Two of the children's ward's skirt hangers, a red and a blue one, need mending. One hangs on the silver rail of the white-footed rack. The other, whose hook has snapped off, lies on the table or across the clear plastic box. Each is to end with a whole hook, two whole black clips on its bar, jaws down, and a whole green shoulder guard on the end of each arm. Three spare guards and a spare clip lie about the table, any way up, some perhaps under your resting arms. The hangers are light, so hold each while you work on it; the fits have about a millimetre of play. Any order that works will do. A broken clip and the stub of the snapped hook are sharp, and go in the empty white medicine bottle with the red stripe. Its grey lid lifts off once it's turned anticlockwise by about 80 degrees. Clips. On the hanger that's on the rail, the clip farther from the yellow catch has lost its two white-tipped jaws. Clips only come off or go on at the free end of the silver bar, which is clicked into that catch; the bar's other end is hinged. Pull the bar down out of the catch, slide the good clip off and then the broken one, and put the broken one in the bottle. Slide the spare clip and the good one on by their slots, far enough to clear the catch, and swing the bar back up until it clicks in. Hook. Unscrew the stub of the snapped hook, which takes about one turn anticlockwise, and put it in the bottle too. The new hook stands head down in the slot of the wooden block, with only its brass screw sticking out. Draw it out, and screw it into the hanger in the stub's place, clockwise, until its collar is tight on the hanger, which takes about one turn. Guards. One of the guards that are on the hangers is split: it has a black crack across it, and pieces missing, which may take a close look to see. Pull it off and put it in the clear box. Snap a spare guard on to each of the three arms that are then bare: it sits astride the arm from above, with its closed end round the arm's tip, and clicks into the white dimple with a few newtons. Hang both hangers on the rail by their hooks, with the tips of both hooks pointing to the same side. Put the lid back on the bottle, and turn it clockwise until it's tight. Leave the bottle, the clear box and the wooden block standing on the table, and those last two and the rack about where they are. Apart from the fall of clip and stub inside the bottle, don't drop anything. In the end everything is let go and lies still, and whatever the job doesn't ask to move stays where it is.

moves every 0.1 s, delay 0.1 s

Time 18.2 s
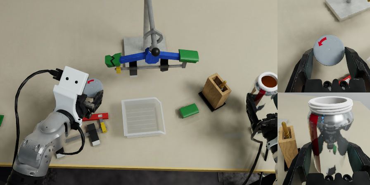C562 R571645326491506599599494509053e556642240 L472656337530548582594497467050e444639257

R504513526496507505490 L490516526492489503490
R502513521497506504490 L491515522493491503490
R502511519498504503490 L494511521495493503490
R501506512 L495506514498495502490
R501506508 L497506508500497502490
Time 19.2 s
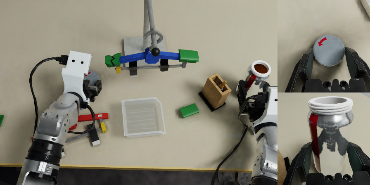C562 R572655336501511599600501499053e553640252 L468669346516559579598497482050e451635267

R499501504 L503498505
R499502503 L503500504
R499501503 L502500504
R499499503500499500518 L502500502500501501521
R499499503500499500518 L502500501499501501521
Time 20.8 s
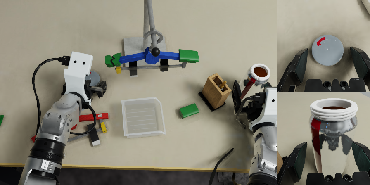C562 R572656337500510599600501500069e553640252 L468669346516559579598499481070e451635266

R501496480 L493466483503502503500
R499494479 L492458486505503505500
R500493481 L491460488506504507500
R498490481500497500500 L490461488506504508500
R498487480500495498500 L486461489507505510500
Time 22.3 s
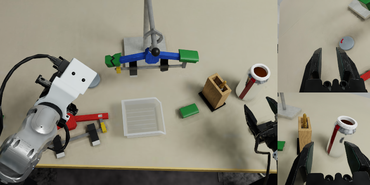C562 R565640316471518594592479533048e564638232 L466633328510539592575557467024e435629262

R495482493498490494500 L527489486514506516500
R495482494498490494500 L528490487514506516500
R495482495498490494500 L531493488514506516500
R495480496499490494500 L532495489515506515500
R494479495499490494500 L531497493515506515500
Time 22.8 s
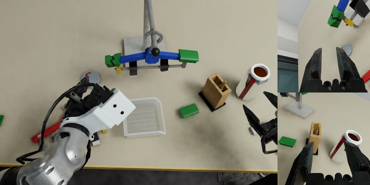C562 R562633315458524587583470548048e569632233 L479630323513524596557577472024e439629265

R494478495499490494500 L530498497516506514500e509492513
R492477495499490493500 L528499504516506514500e506487514
R492477495499490494500 L527505509514507513500
R491477494499491494500 L523505514514507511500
R493478494499492495500 L518502517514507509500
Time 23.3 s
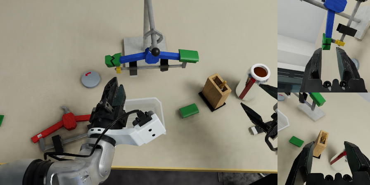C562 R556624313447532578568462562048e573626236 L491631324522506597535593486024e442625270

R495482495499494497500 L513500516512505507500
R498485496499496499500 L509499515509503504500
R499488497500498499500 L507497514506502502500
R500488498500498499500 L506495514505502501500
R501489499 L505494512505501500500
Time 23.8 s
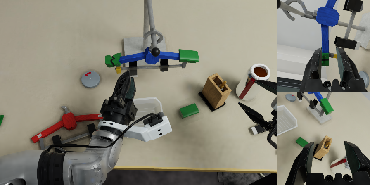C562 R553619311442537573560459569048e576621238 L496632329528498596526596494024e444622273

R501490499500499500500 L504494511504501500500
R501492499500499500500 L504494510504501500500
R501491499 L503493511505501500500
R502492499500499500500 L502493510504500499500
R503494499 L501493507503500499500
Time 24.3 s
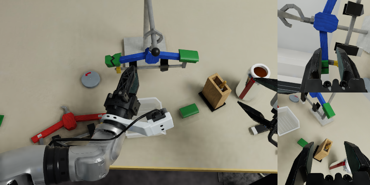C562 R551616311440539570556458571048e576619239 L497632333530496595523597497024e445621274

R504495500 L501493505503499498500
R505496501501502502500 L500492504503499498500
R505496501501502502500 L499492504503499498500
R506496501501502502500 L498492503502499498500
R506496501501502502500 L498492503502499498500
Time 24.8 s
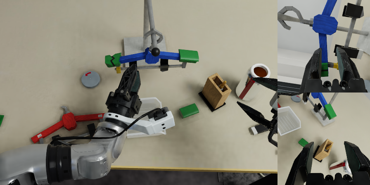C562 R551616311440539569555457572048e577619239 L498632333530495595523597498024e446621274

R505497501501502502500 L498493503
R503499500 L499495502
L500498501
hold
hold
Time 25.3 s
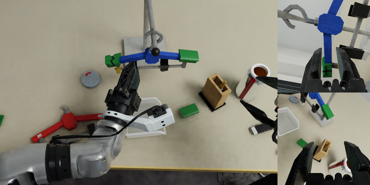C562 R552615311440538571557457571048e577619239 L497631334529493595525597499024e446621274

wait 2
L501499504
L501498507
L502497510
L503498511
L502499508
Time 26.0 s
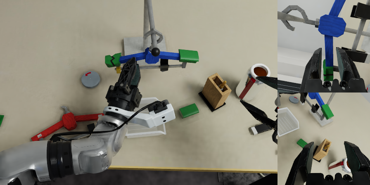C562 R552615311440538571557458570048e577619239 L498630337529493595525597499024e447620275

L502499508
L502499507
L502498508
L501498508
L502499508
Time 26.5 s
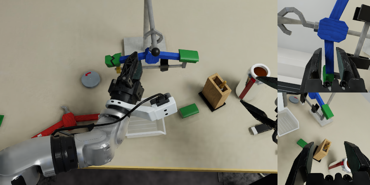C562 R552615311440538571557458570048e577619239 L499630340529494595525597499024e449620276

L502499508
L501499506501500499477
L500499503501500499477
L500499501501501500487
L500499500500500500487
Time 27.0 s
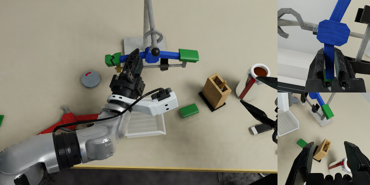C562 R552615311440538571557458570048e577619239 L500630342529493595525597499014e450619277

L500499500500500500487
hold
hold
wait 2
L500492499
L500486498
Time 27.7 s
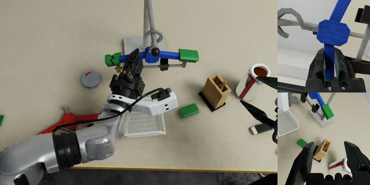C562 R552615311440538571557458570048e577619239 L500629342530493595525597499014e449619276

L501488491500502500490
L501495485500504500490
L502499481500505500490
L502502479500506500490
L503502477500506500490
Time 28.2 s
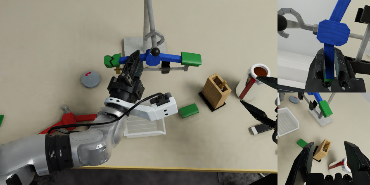C562 R552615311440538571557458570048e577619239 L500626336535493594525597498014e446618276

L503502476500506500490
L506501471502506502490
L506502468503506504490
L509503475508505510490
L511505485512503515490
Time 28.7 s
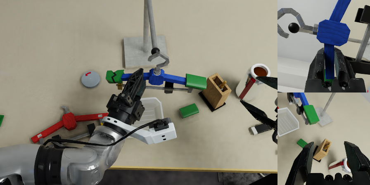C562 R552615311440538571557458570048e577619239 L503626325543492590520598499014e444617275

L512506493514502518490
L511506496515502519490
L510507498515501519490
L511508497515502519490
L510508497515501519490
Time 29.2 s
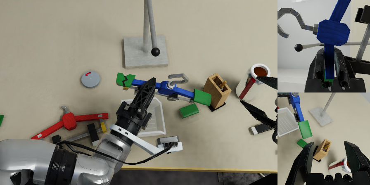C562 R552615311440538571557458570048e577619239 L509628322551486585495598519014e449615278

L509507498516501519490
L510507497516501519490
L509507498516501520490
L510507498516501520490
L508508499515501520490
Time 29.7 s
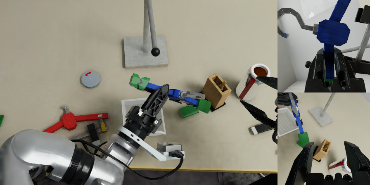C562 R552615311440538571557458570048e577619239 L515630321560482578468585543014e458612281

L508508499515501520490
L508508499516501520490
L504506500511500513490
L498504502506498507490
R489496499499499499500 L495502504502498502490
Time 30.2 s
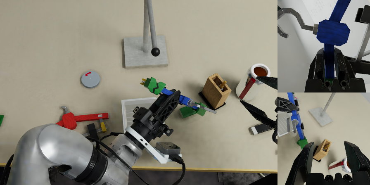C562 R552615311440538571557458570048e577618240 L518631320565483574455571555014e463610282

R478492498 L497501503
R465491497498497498500 L498501502
R460492496498496497500 L498501502
R465495497497496496500 L498501501
R465503497496496496500 L498501501
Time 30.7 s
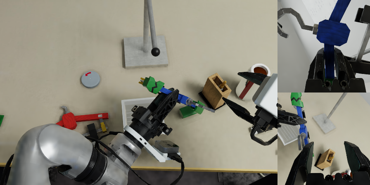C562 R538610310438540568552456573048e576616245 L518631321564483575454570555014e463610282

R463508499496496496500
R462511499496496496500
R463513500496496496500
R467513500496497496500
R471512500496497496500
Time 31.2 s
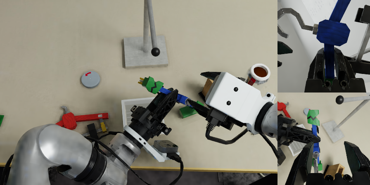C562 R523612311436544563545455577048e574614253 L517631321564483575454569555014e463610281

R477511500496498496500
R487508500497499497500 Le496504499
R490508502 Le496504499
R491506505
R490505506 L503499499
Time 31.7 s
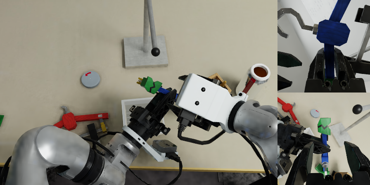C562 R515615310435548559542457580048e570614259 L517632321564483575454569556014e462611281

R493504507
R495503508
R495503507
R495503507501501499500
R496502507
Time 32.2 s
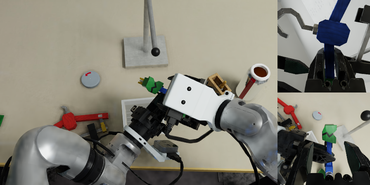C562 R512617312435549559541457581048e568615262 L518631321564483575454569556014e462611281

R498500506
R500498504
R500497503
R500497503
R500498503
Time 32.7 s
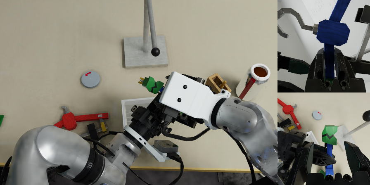C562 R511617313436549559541457580048e567616263 L518631321564483575454569556014e462611281

hold
hold
hold
hold
R496503503
R492507507500499499500
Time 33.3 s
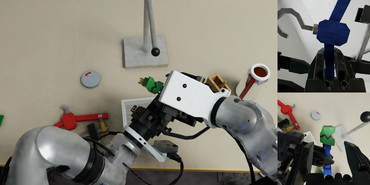C562 R511617314436548560542456580048e567616264 L518631321564483575454569556014e462611281

R490509509
R491510509
R492508508
R493506507
R496503505501501500460
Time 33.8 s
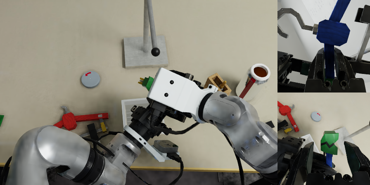C562 R507621317436549559540456580048e564617266 L518631321564483575454569556014e462611281

R499502502501501500460
R500500501501500500465
R500500500500500500474
R500500500500500500474
R501500500500500500474
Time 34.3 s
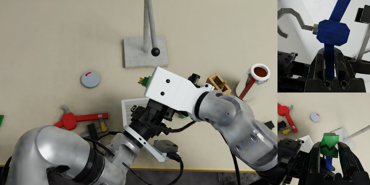C562 R507621318436549560541455580027e563617267 L517631321564483575454569555014e462611281

R498498500501499500490
R495495500502498501490
R491491501503496501490
R487487501504495501490
R484484501504496501490
R482483501503497501490 L501501498
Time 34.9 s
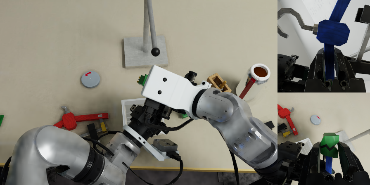C562 R503618318433546558537453580027e561616269 L517631321564482575454569556014e462611281

R486486500499502500490
R488489498495505499490
R494490492494505499490
R500488489496503499490
R503492492
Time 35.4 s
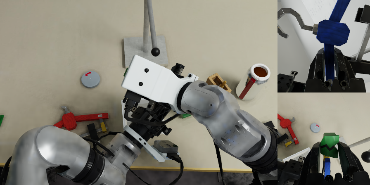C562 R499612317437548561541455579027e556613274 L517632321564483575454570555014e462611281

R500496495
R499499497
R498499497
R498498498
R498499498
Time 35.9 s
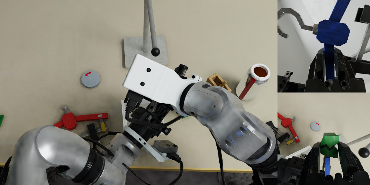C562 R499611316437549560541455579027e555612275 L517631321564483575454569555014e462611281

R498499499
hold
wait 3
R501493495 L489496502495496496490
R502486490 L478493504489493491490
R508481483 L471490506485490488490
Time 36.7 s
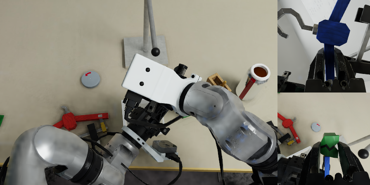C562 R499608315436548560541455579027e556609275 L513630321561483578455573551014e459610281

R512480478 L471490504483490487490
R517480476 L473490503483490487490
R518480475 L472491502483490486490
R518483472497499500490 L473492501483491486490
R517485472495499500490 L472493500483491486490
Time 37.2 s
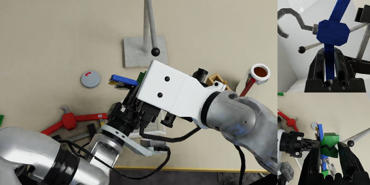C562 R506598305437548561541453578027e560602273 L499627323544494590463590524014e448608279

R517500478491499500490 L473493499483492486490
R516514483488498499490 L474494497483492485490
R512527494486499498490e516508484 L474495495484493485490
R509532503488500497490e514508485 L474497494484493485490
R506536510489500497490 L474496494484493486490
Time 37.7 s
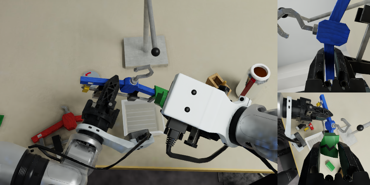C562 R512603299437558552538465586027e567599267 L484626323528509595480598497014e436607272

R503538511489500497490 L475496493484493485490
R503537513491500497490 L474495493484493485490
R503537512491501496490e503506496 L474495493484494485490
R503537514491501496490e501505498 L475494493485494485490
R502538513491501496490 L476494493485494485490
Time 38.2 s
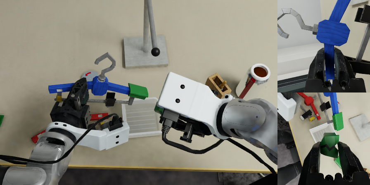C562 R512620304440569540535478591027e568604265 L468626319516530594504595469014e425605260

R500538514491501496490 L475494492485494485490
R500538513491501495490 L473494493485493485490
R498537514491501495490 L472493493485493485490
R496535516491502494490 L472492494485494484490
R491532517491501494490 L469490494484494484490
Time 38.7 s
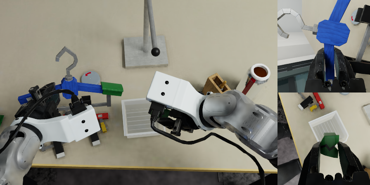C562 R510634309444577531534488593027e564606269 L454625316510548587524584451014e420599249

R488530518491502493490 L469489494485494484490
R486526518492502494490 L471487495486494485490
R487521516493502494490 L475489496488495486490
R490516514495502495490 L480491497490496488490
R496510510497502497490 L488494498494498492490
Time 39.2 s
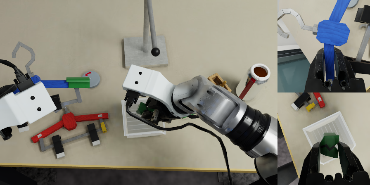C562 R502644315451584521535496594027e554608276 L440622313511563577543566439014e419590238

R499509507 L490496498495499493490
R499508505500501499490 L490496498495499494490
R497508504500500499490 L488496498495498494490
R498508503 L490497499496498495490
R499507504499500499490 L492496499497498496490
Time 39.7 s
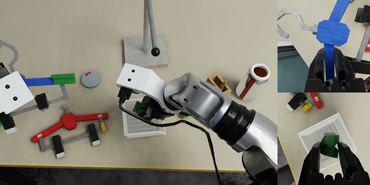C562 R501648317453586521536497593027e550609278 L436621312513569572550558435014e420589237

R498506503 L492495499497498496490
R499506503 L492495499497499496490
R498504503 L492495500497499496490
R499503502500500499490 L495495500499499497490
R500502501 L498495501
